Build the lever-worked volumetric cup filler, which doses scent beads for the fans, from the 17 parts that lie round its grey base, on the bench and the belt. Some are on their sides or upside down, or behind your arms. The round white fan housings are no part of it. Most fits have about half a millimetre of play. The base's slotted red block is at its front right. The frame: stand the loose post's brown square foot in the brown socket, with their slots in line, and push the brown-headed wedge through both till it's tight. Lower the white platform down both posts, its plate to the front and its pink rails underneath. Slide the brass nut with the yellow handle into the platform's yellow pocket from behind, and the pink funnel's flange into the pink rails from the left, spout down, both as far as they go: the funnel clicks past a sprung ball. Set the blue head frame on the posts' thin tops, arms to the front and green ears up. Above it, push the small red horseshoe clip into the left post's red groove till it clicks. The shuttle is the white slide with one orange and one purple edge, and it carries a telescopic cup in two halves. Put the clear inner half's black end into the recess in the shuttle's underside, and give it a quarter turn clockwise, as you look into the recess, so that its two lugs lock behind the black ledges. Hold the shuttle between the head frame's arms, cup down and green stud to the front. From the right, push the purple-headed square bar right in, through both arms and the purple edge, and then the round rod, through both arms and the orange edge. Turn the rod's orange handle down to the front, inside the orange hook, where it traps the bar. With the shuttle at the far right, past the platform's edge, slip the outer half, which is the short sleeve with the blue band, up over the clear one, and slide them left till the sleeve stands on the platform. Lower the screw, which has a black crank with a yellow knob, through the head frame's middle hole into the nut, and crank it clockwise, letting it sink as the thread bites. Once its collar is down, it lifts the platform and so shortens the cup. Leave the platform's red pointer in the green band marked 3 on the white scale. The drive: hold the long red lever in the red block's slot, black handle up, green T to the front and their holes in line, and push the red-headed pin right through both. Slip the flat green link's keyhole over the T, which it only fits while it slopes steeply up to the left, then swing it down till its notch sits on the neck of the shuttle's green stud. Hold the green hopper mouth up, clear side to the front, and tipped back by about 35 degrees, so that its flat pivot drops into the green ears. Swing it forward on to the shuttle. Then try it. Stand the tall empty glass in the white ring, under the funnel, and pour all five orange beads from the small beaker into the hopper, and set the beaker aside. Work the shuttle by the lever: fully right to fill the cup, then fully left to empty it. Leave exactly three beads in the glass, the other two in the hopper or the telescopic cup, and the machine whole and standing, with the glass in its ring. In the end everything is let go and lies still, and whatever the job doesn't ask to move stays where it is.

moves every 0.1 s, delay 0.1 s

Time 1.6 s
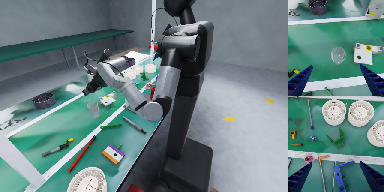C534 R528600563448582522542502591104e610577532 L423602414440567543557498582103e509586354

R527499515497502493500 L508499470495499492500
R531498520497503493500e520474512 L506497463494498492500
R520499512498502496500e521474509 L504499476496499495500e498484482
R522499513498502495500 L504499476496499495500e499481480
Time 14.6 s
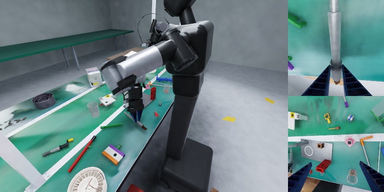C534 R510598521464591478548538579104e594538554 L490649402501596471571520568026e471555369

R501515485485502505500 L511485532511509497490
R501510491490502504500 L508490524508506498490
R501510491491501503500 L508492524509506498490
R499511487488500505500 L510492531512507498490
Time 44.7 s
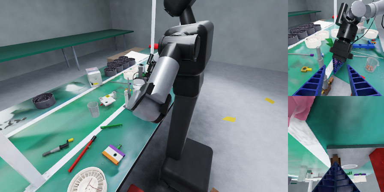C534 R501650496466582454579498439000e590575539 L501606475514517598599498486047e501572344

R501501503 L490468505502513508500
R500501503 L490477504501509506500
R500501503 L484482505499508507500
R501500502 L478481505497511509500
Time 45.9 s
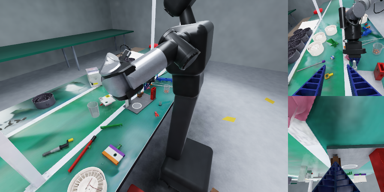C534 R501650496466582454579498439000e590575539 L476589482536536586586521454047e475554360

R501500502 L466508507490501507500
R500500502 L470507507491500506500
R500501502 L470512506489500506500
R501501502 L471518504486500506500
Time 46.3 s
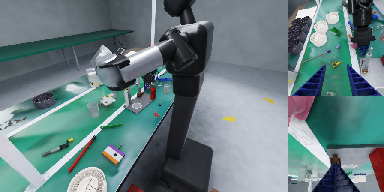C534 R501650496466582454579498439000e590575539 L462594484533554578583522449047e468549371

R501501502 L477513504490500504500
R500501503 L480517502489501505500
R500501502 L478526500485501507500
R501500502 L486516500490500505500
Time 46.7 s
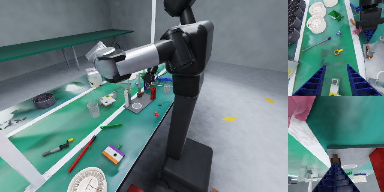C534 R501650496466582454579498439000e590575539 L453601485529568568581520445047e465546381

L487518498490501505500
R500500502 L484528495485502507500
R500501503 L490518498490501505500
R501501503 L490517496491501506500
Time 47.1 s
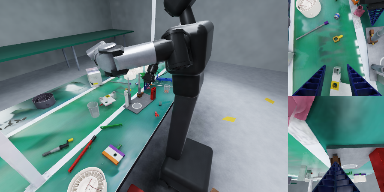C534 R501650496466582454579498439000e590575539 L448610485523581554579517441047e464545391

R501501502 L485527491486502509500
L485531490484502510500
R500500502 L483529490484502510500
R500500502 L484528489485502510500
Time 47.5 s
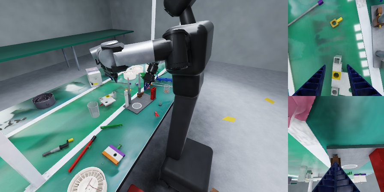C534 R501650496466582454579498439000e590575539 L441623481512593534574514435047e465544401

R501500502 L484526490487502511500
R501500502 L491517493492501506500
R500501502 L494514495494500504500
R500501503 L491515494493500506500
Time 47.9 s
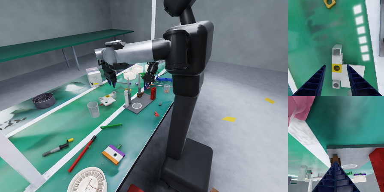C534 R501650496466582454579498439000e590575539 L436630478502598522572514432047e467545409

R501501503 L493515495493501505500
R501500502 L495510497496501503500
L495508497497500503500
L496508498497500502500
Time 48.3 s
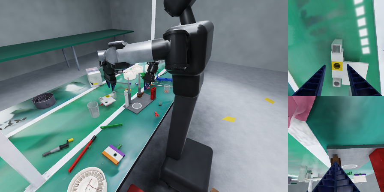C534 R501650496466582454579498439000e590575539 L434636477496599514570513430047e469546413

R500501502 L498508499498500502500
R500501502 L497506498
L498506498498501501500
L498507497
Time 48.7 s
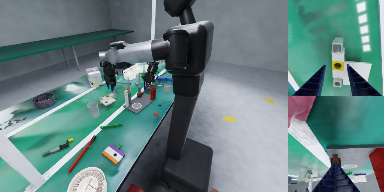C534 R501650496466582454579498439000e590575539 L433638476493599512570513430047e470548416

L498507497498500501500
L498506498
L500504499
L499502498
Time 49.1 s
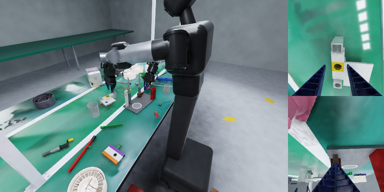C534 R501650496466582454579498439000e590575539 L432640476492599510569513429047e471549418

L500501498
hold
hold
L500501499
L500501499
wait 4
L501510500
L501517502
L501518501500501501500
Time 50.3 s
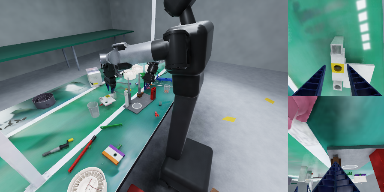C534 R501650497466582454579498439000e590575539 L432643476492599510569512429047e471550418

L499509500
L499507499
L499508501
L499509501
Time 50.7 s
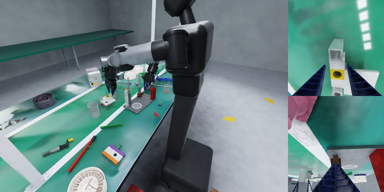C534 R501650497466582454579498439000e590575539 L432647476491599510568513428047e473553420

L499507501
L499507501
L500505501
L500504500
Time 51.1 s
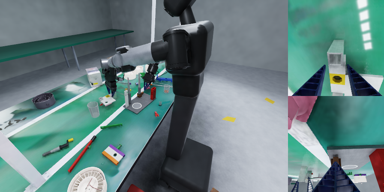C534 R501650497466582454579498439000e590575539 L432651477491599509568513428047e475555423

L499505501
L500504501500499500460
L500501501500499500460
L500500500500500500464
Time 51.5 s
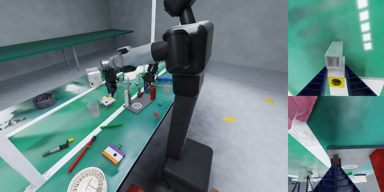C534 R501650497466582454579498439000e590575539 L432652477491599509569513429037e477556424

L500500500500500500464
L500500500500500500464
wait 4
R502495498494504498500 L502485500
R504491496488508494500 L504471500501500499490
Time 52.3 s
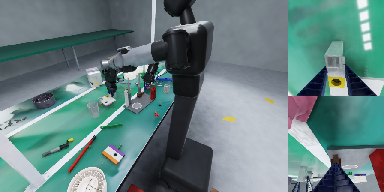C534 R501649496466581452578495437000e590575539 L432651476492599509570512429037e475554422

R505493498487508492500 L504463503
R504493498488508493500 L508463505502501500490
R502495497491506496500 L507471505
R503495497492505496500 L508471503503500500490
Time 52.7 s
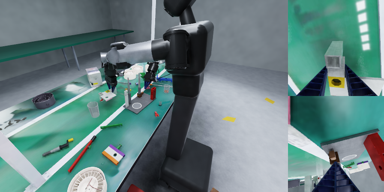C534 R503646495467575442569477431000e591576539 L434637476492599511569513429037e469547414

R503494496491506494500 L511467502503499499490
R503494496491506494500 L511465503
R503495496491505495500 L513466505503501500490
R503495497491506495500 L514465504503500500490
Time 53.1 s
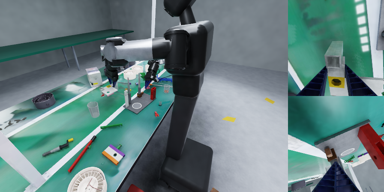C534 R504643494468570435561463430000e591576538 L439625476493599514571515431037e466540409

R502494497490506494500 L515464503503500499490
R502497497494503497500 L509477504e498480494
R501497498495504497500 L509478502e498479495
R502494496492505495500 L514471500501500500490
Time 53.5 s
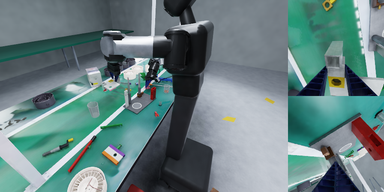C534 R504642493468565431554453430000e592577538 L444615477495599516571515432037e465533405

R503494496491505494500 L517466503503500500490
R502497498494503496500 L510478503
R502497498494504497500 L512478502
R502494496492505495500 L518472501501500499490e502474497
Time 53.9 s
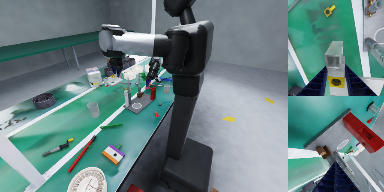C534 R505639492468560427547443433000e592577537 L449606477495598518572516432037e464527403

R503494496491505494500 L521466504e504469497
R501496497494503497500 L510479501501500501490
R502497498494504496500 L513481501500499500490
R503495496491505494500 L520476500
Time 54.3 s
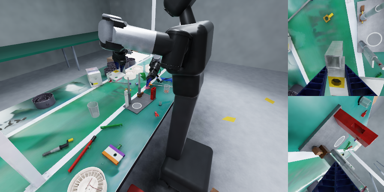C534 R506637491467554423538433437000e593578537 L456596477496598518573515433037e465518402

R503495496491505494500e504506494 L524469503500500500490
R502497498495503497500 L514481502e507476502
R502496498494504497500 L516483503499500501490e509474505
R503494497491505494500 L521480499498499502490
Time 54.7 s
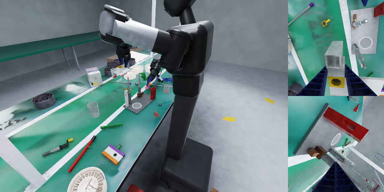C534 R507635490465548419530424442000e595579535 L464587477497598517574514434037e467511403

R503494496490505493500 L527479502498499501490
R502493496489506493500 L530484501497499502490
R504492495488507492500 L533488502496499502490e513480516
R503495497492504494500 L524492501497500502490e511484512
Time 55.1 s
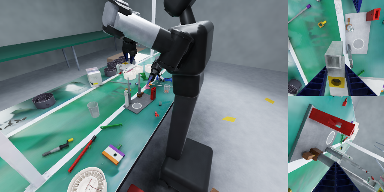C534 R508632489462538416514412454000e596580534 L478581477495599512576511436037e471504408

R503494496491504494500 L516501501498499503490
R502491496487507492500 L520508500497498502490
R505491495486507491500 L519515500497499502490
R504491495486507491500 L512518501
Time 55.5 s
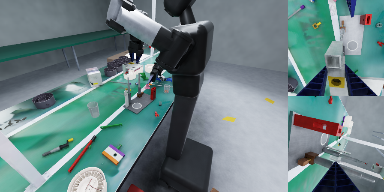C534 R509629488460530413503406466000e599581532 L485583477492599508577511438037e474502412

R504490495485507491500 L506511500
R504490495485507491500 L502503499
R504490495486507490500
R504490495486507491500
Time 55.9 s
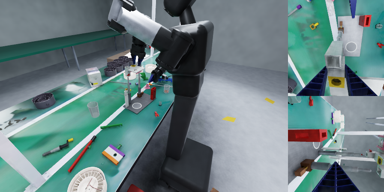C534 R510624486454517413487402488000e603582530 L487587477491599507577511437037e474502415

R504490495485506491500
R504490495485506491500
R504490495485506491500
R504490495485506491500
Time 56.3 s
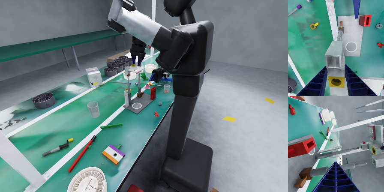C534 R512620485447505415473404511000e608583527 L487587477491599507577511437037e474502415

R504490495485506492500
R504489494485506492500e515503486
R504490495485506491500
R503489496484506492500
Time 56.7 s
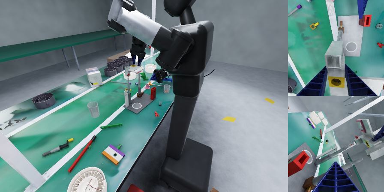C534 R513616483440494421463414535000e613583523 L487587477491599507577512437037e474502415

R503489495484506492500
R504489495485506492500
R505489494484506492500
R504490494484506492500
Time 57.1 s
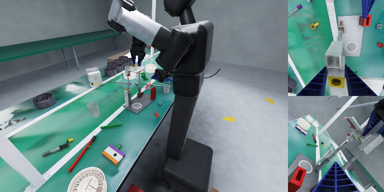C534 R514611482431484429457429557000e619583519 L487587477491599507577512437037e474502415

R504490494484505493500
R504489495484505493500
R504489495483506493500
R505489494483506493500
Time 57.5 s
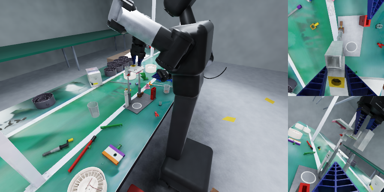C534 R516607480424477440456450575000e625582513 L487587477491599507577512437037e474502415

R504489494483505493500
R504489495483505494500
R504490496485505495500
R504492496487504495500
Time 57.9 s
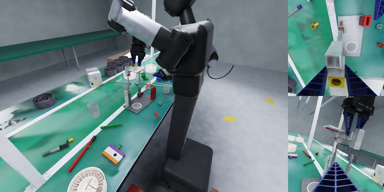C534 R517603479417471452459474587000e631580507 L487587477491599507577512437037e474502415

R502492496489503496500e510498480
R501495497494502498500e506501482
R501496500495503499500
R502495500493503498500
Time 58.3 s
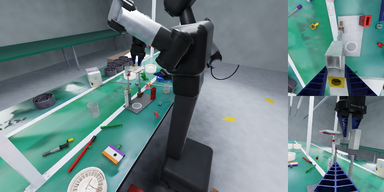C534 R518600478413469460462489592000e635579500 L487587477491599507577512437037e474502415

R502494498491503497500
R502494497491503497500
R501496498495502498500e504498487
R500498499e502500491
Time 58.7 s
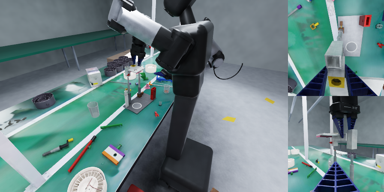C534 R519599477411469466465499594000e637578497 L487587477491599507577512437037e474502415

hold
hold
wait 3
L500504501
L499507501500501501490
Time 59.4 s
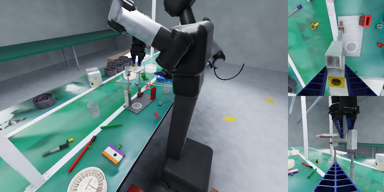C534 R519598477411469467465500594000e638578495 L487587478491599508577512437037e474502415

L500507500
L501504499
L500502499
hold
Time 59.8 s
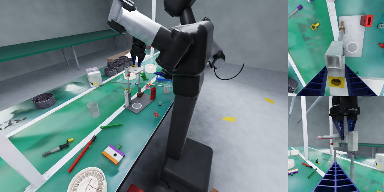C534 R519598477411469467465500594000e638578495 L487588478490599508576513437037e474503415

L500504499
L500506499
L501507499
L501507499
L501507498
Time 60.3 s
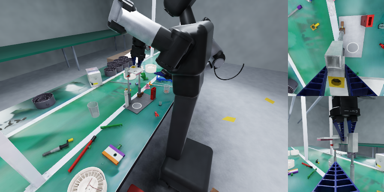C534 R519598477411469467465500594000e638578495 L487590478490599508576513437037e474504416

L500507498
L500509499
L501511499
L501512498
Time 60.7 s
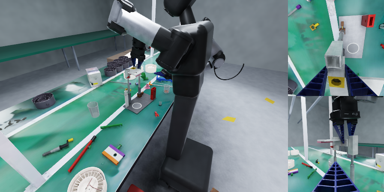C534 R519598477411469467465500594000e638578495 L486593478490599508576513437037e474505416

L501511498
L501511499
L501511499
L501511498
